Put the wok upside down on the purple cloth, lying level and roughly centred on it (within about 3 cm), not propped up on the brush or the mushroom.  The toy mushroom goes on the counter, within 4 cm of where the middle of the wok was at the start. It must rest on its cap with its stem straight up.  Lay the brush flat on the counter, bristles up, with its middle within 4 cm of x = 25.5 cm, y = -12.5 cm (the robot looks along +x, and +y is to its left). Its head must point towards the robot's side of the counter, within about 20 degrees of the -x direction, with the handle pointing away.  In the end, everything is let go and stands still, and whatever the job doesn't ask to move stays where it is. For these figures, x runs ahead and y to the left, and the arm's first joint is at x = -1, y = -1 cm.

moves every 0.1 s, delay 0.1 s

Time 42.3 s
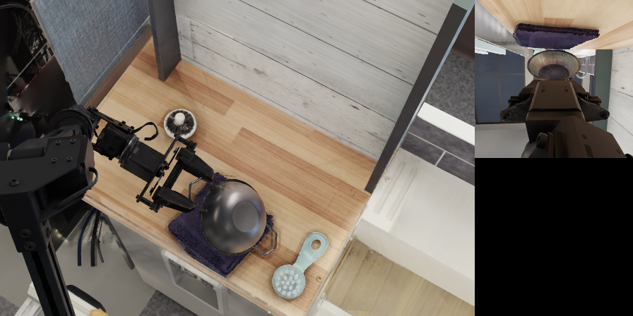C565 R487693326586528457456499410037

R490521506503499505500
R493516504502500504500
R495514504502500504500
R495514504502500504500
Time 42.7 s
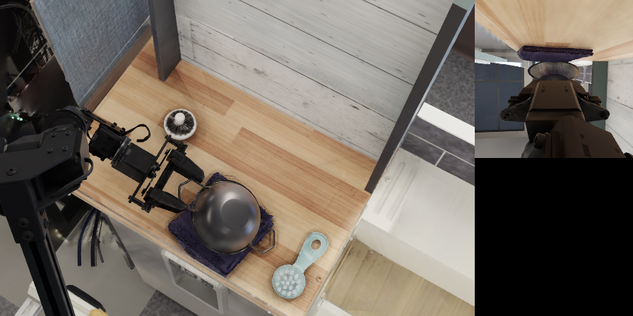C565 R484698327585533458456499410037

R494514504502500504500
R495512503502500503500
R495512503502499503500
R496513503502500503500
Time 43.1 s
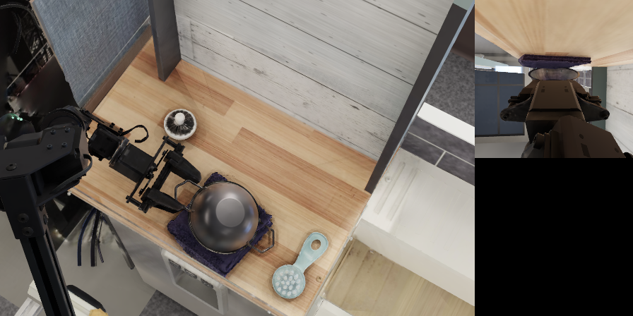C565 R483700328584535459456499410036

R496513503502500504500
R495513503502500504500
R496511502502500503500
R497509502501499502514
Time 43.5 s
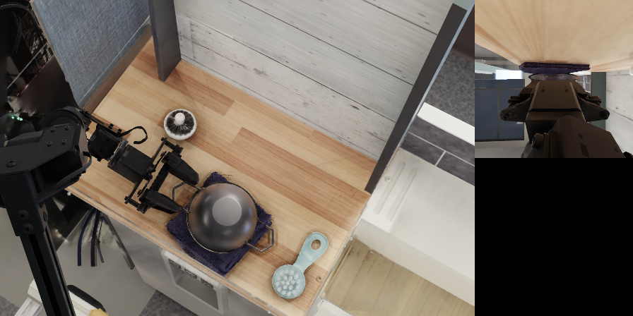C565 R482703329583538459456499410036

R498506502501499502514
R499505501501500501509
R499505501
R499505501
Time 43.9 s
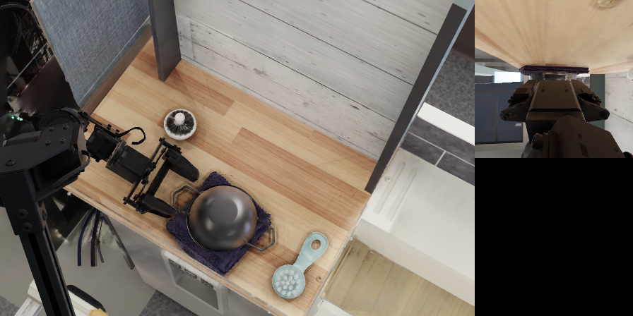C565 R481704329583540460457499410049

R500503501
hold
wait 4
R497491502504501507500
R495482503507502514500
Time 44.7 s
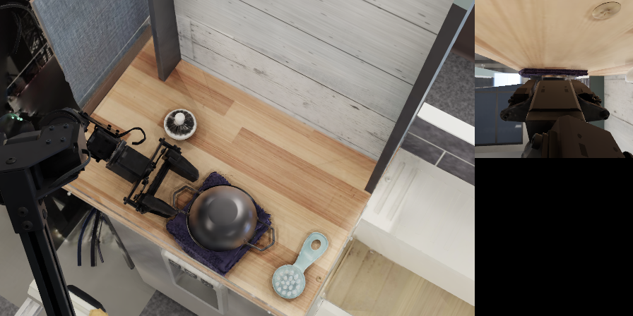C565 R480705329581543460456499410049

R496474508509501517500
R497472511511501518500
R501475514511503518495
R503475517511503517495
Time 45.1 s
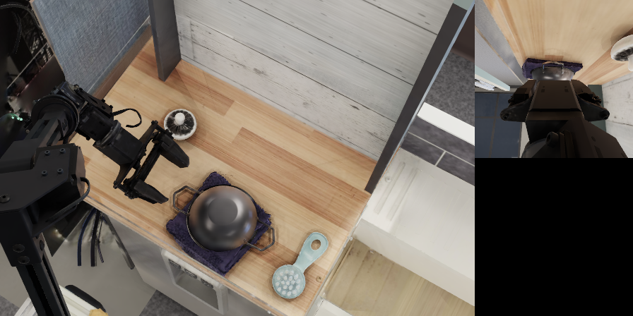C565 R477696333567566466456499410048

R505478520510503517492
R505481521510502517492
R506486524511502517493
R507489524510503517500
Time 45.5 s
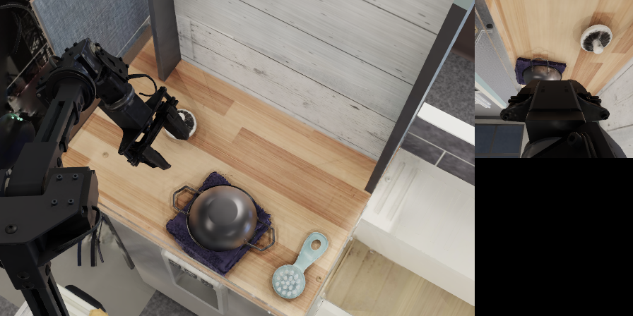C565 R478690342547585476454500411037

R506494525509503516500
R505500526509502516500
R504508521508502515500
R503512515506502513500
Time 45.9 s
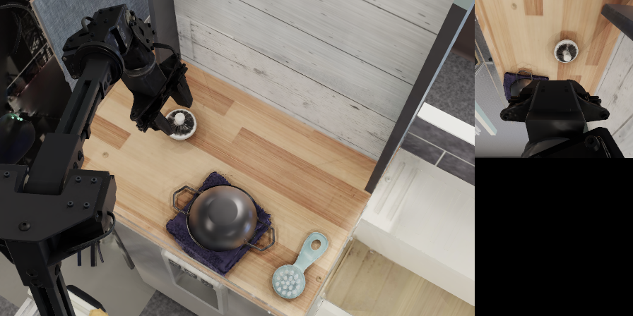C565 R478689352526596488452502412037

R503511510504502511500
R503506505502501506500
R503507502502501504500
R501507503503500505500
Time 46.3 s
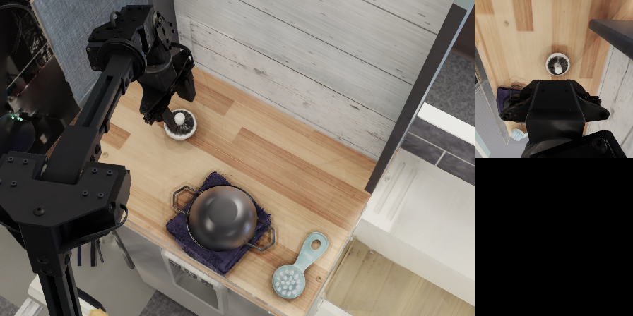C565 R478692356515599494450502413037

R501508501502500505500
R502508501501501505500
R501508501501501505500
R501508500502501505500
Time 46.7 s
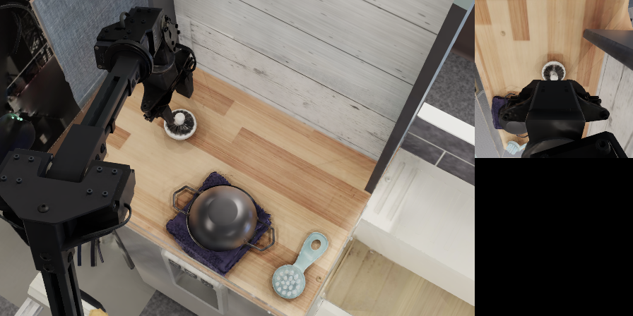C565 R477694358508600498450502414037

R503507499501500504500
R503504498
R503502498
R503501498
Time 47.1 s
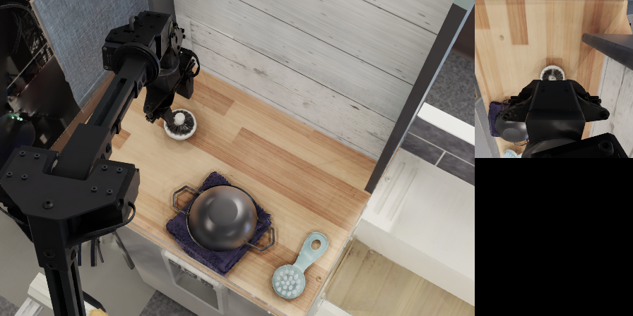C565 R477696358504600500450502413037

R503502497
R503501498
R502501498
R502501498
R501501498
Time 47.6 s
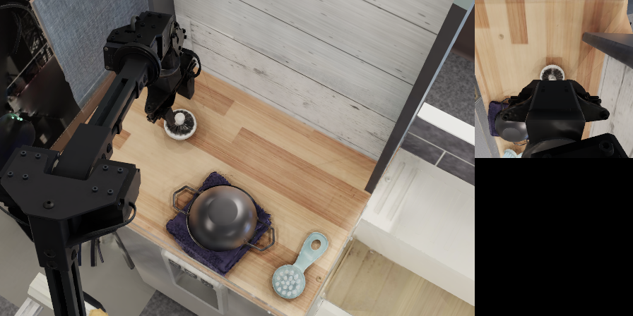C565 R477696358504600500450502413037

hold
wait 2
R501509499
R501517499501501499500
R501521498
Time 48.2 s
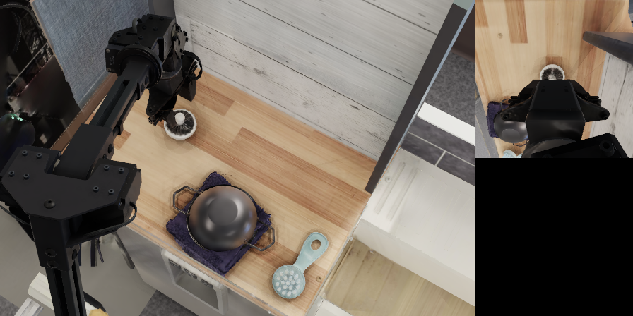C565 R478699358504600501450503413037

R501519498
R501514499
R500510499
R501505500500500500494
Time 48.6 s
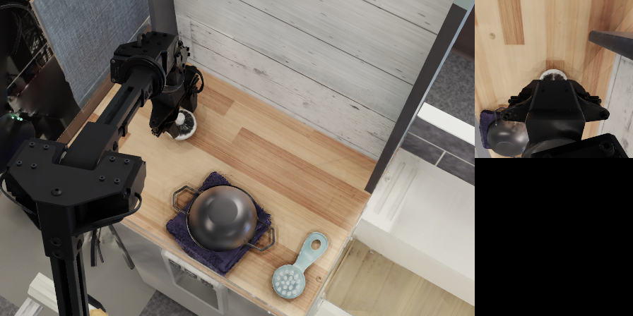C565 R478705357504600500450502413037

R501502501500500500494
R501501500500500499488
R500501500500500499488
R500500500500500500488
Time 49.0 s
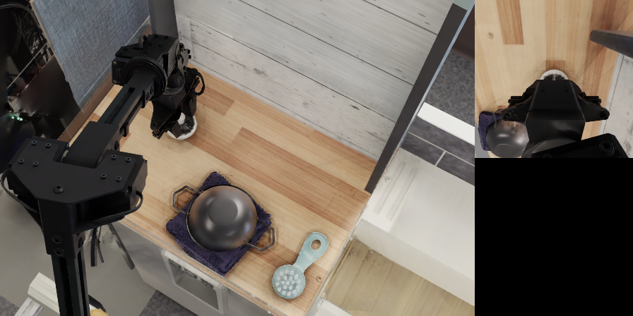C565 R478705357504600500450502413023

R500501500500500500488
R500501500500500499489
R500501500500500500491
R500501500499500500492
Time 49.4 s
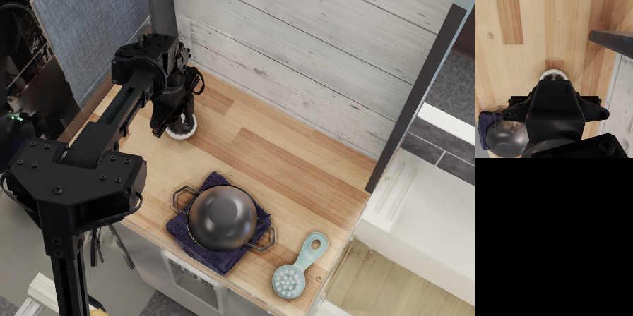C565 R478705357504600501450503414013

R500501500499500500493
R500502499500500500493
R500502499500500500495
R499501500500500500504
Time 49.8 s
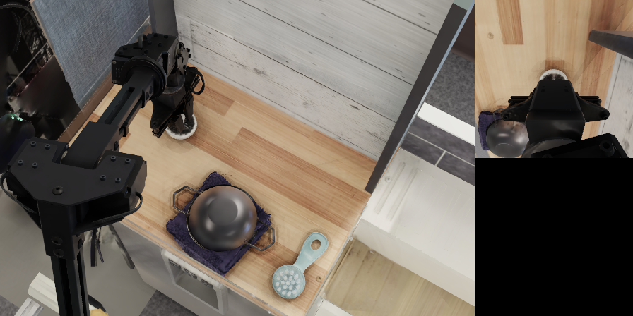C565 R478705357504600501450503414011

R501491499
R501481499
R508468496
R515458494
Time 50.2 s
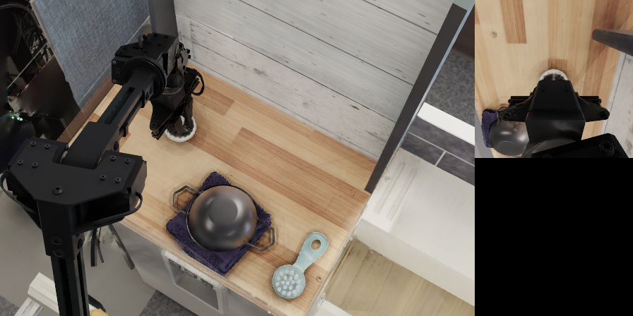C565 R478703355503600496450498414011

R514466497503501500500
R507481501503501499500
R501491502
R500492501
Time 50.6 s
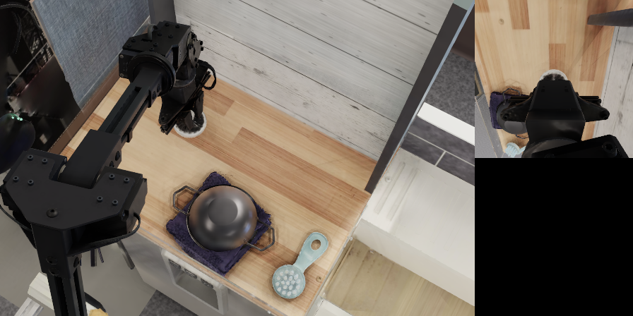C565 R482696354504600498449500414012

R500492501
R500492501
R500493501
R500495502
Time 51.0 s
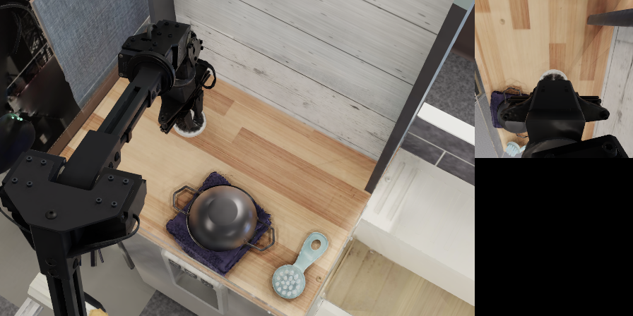C565 R482695354504600498449500414012

R500498501
hold
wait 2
R513496493
R525493487
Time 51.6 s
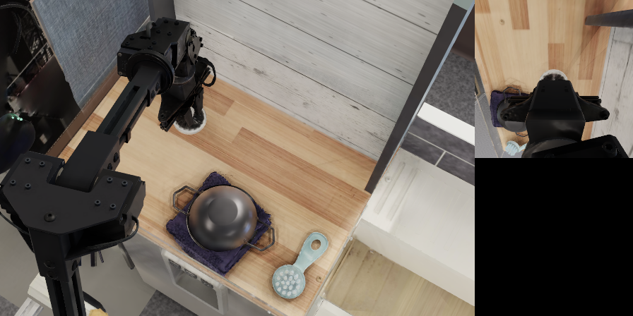C565 R482694354504600499451501413012

R534495482
R538500480
R534503481
R532509482500502501500
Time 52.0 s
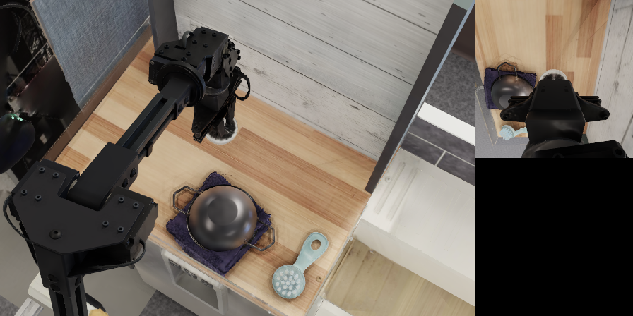C565 R495692347504600499450501413012

R531513483
R529515484
R518512489
R510517492
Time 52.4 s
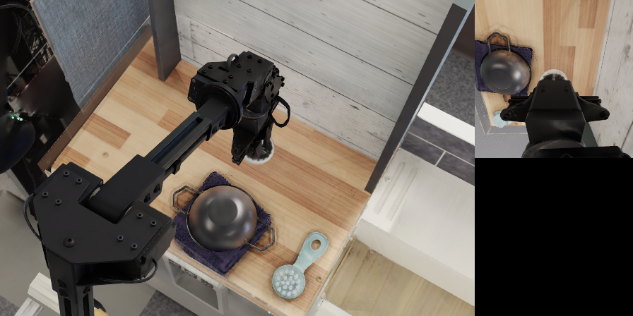C565 R506694342505600500450503414012

R507520495
R506521494
R506518495
R504515495
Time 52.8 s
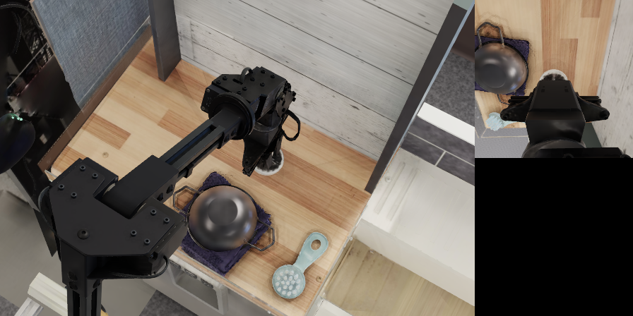C565 R508699341505600501450503414012

R504514496
R503513496
R503512496
R503513496
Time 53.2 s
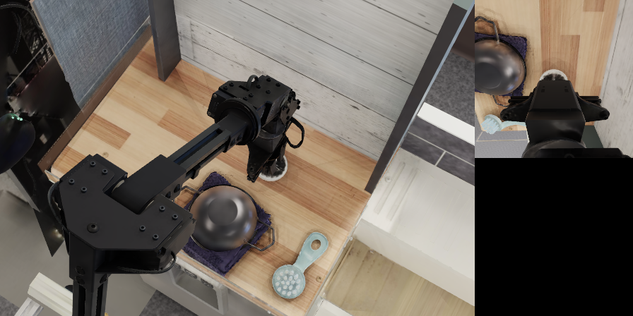C565 R509702341505600501450503414012

R503512496
R501509496499500501519
R500507497499500501519
R500506498499501501513
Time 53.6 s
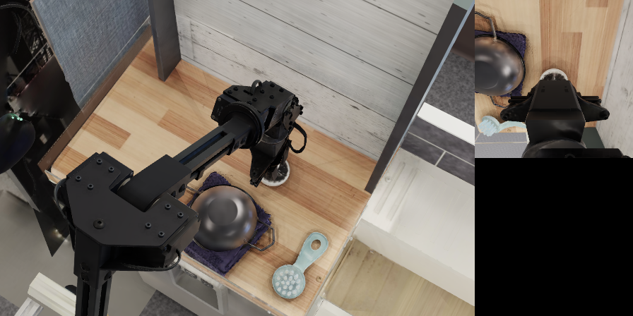C565 R510704340505600500450503413028

R500505498
R500505498
R500503498
R500502499
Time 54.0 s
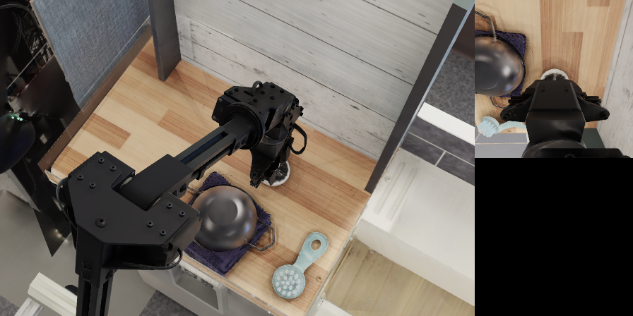C565 R510705340505600500450502414029

R500502499
hold
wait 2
R500487500
R499473501
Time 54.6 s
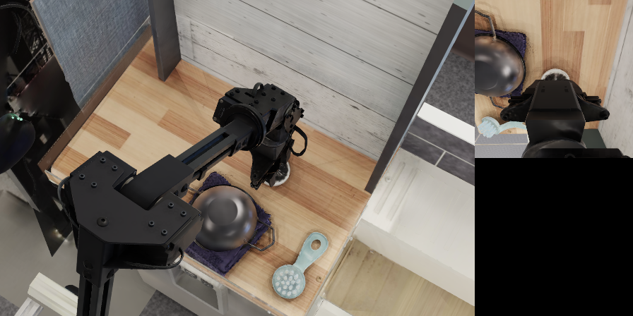C565 R510705339504600499450501414029

R500456501
R501442503
R502437505504499498523
R501438504503500498522
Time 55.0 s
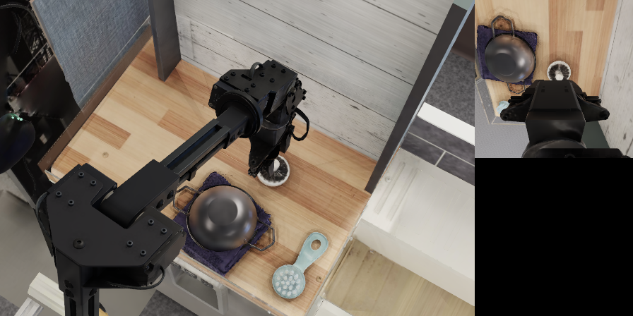C565 R509688339503600497450499414039

R501461502503500499513
R501483502
R500495500
R499497500
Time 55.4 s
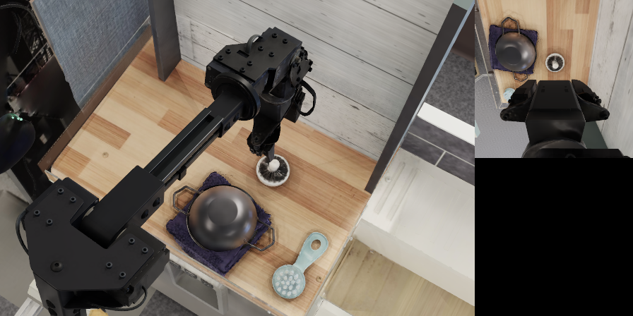C565 R510678339504600499449501414051

R499497500
R499497500
R499497500
R500497500
R500498500
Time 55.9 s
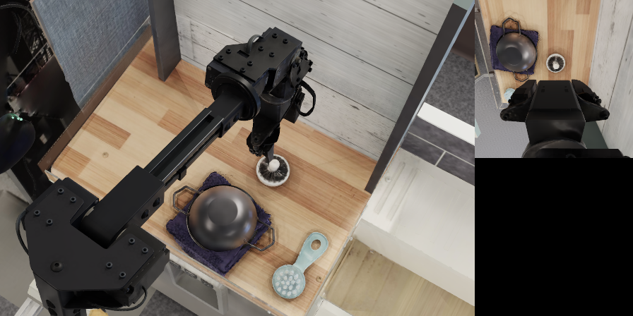C565 R509678339504600499450501414051

hold
hold
hold
hold
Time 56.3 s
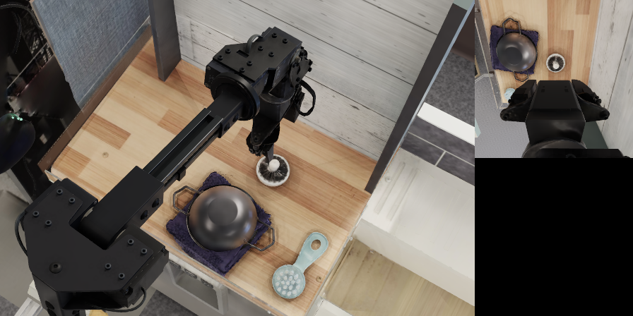C565 R509678339504600499450501414051

hold
hold
hold
hold
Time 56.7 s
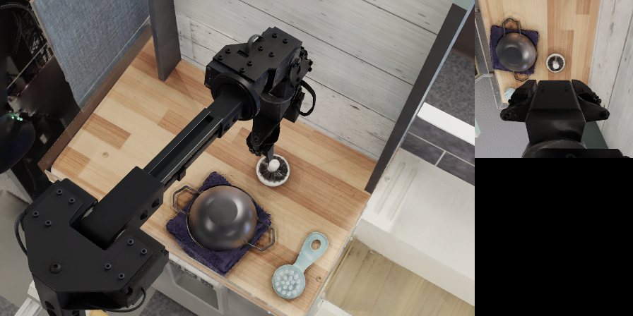C565 R509678339504600499450501414051

hold
hold
hold
hold
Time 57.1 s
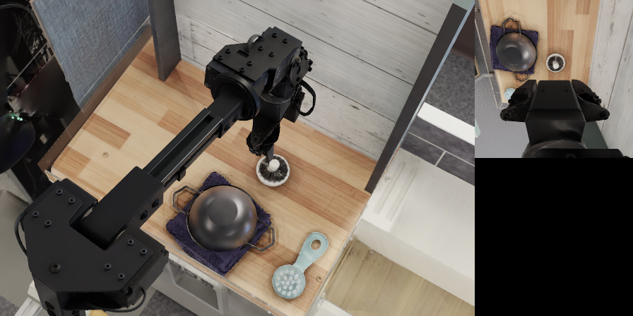C565 R509678339504600499450501414051

done
